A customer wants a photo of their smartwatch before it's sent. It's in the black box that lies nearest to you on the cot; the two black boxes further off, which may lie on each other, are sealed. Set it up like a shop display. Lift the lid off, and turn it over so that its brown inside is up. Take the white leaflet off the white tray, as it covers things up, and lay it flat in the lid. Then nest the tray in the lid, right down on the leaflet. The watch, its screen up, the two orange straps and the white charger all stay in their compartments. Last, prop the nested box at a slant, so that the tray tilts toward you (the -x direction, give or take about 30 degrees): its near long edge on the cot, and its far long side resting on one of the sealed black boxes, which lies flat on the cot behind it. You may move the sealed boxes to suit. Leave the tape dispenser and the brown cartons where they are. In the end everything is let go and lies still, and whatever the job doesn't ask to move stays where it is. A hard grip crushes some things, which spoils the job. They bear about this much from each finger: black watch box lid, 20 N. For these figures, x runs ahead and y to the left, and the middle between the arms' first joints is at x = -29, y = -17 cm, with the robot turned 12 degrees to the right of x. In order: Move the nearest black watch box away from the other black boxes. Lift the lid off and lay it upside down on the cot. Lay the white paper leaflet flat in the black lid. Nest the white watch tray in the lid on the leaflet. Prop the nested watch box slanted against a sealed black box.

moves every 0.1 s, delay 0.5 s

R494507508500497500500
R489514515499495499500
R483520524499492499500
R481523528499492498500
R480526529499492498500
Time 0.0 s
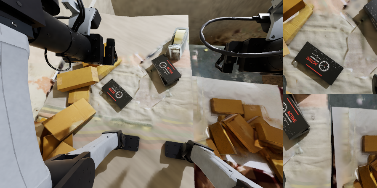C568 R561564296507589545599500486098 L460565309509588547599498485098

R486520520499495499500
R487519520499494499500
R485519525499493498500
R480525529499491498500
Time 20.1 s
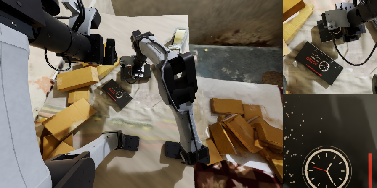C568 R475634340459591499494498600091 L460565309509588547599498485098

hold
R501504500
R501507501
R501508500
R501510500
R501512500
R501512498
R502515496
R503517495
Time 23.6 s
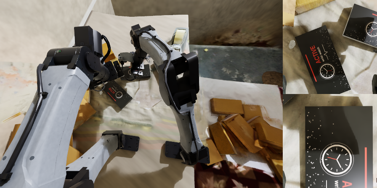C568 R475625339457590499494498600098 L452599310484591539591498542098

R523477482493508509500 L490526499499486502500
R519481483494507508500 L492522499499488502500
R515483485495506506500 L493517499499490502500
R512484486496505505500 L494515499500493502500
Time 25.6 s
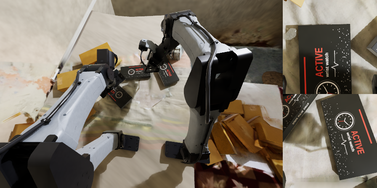C568 R497610333438579495516519597098 L447621311472591530572500569098

hold
hold
hold
hold
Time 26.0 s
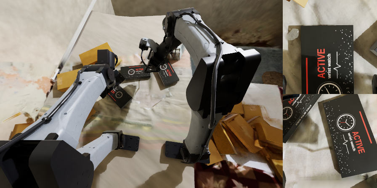C568 R497607332438578496517519597098 L446621311470591529571501570098

L499508500
L499515499501500499500
L499518498
L499516497
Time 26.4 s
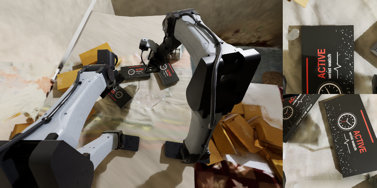C568 R497608332438578495517519597098 L446621311470591529571501570098

L499512499
L499510499500501499500
L499509499
L498509498
L498510498
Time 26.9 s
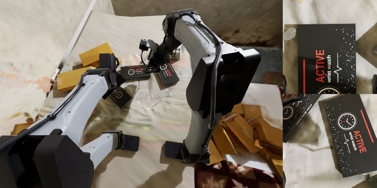C568 R497608332438578495517519597098 L446626311470590531571500570098

L499508499
L500505499
hold
hold
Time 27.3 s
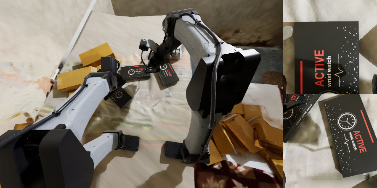C568 R497608332438578495517519597098 L446629311470590531571499570098

hold
hold
hold
hold
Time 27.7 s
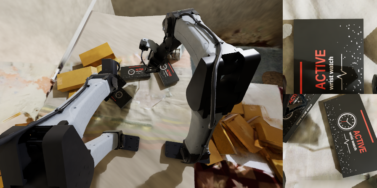C568 R497608332438578495517519597098 L446631310470590531571500571098

hold
hold
hold
L499503500501500499500
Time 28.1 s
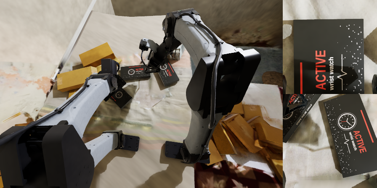C568 R497608332438578495517519597098 L445631310470590531571500570098

L499506500
L499508498500501498500
L500509498
L500509498
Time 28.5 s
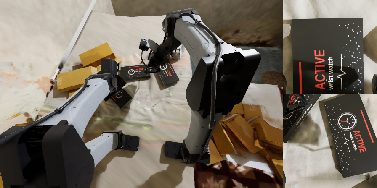C568 R497608332438578495517519597098 L446631310471591531572499570098

L501507498
L500507498
L500507500
L500509499
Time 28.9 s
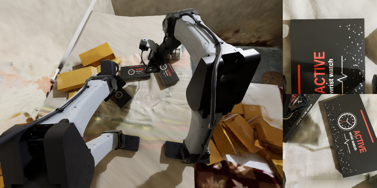C568 R497608332438578495517519597098 L445633311472591532572497570098

L501509499
L501509498
L501506499
L500504499
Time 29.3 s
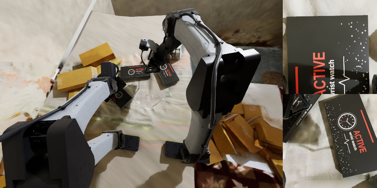C568 R497608332438578495517519597098 L445635310473591532572497569098

L500501499
hold
hold
hold
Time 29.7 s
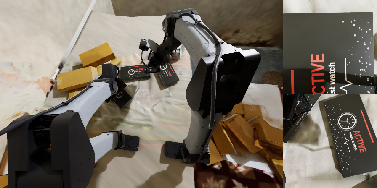C568 R497608332438578495517519597098 L445638310473591532572497569098

hold
L500500500500500499495
L500500500500500499495
L501499500500500500495
L500499500500500500495
L500499500500500500495
L500499500500500500495
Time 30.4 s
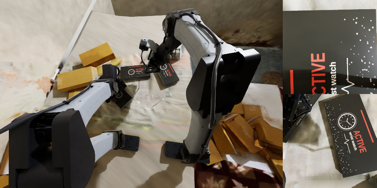C568 R497608332438578495517519597098 L445639310473591532572497569097

L500499500500500500495
L500499500500500500508
R503499498497503503500
R506498496494507506500
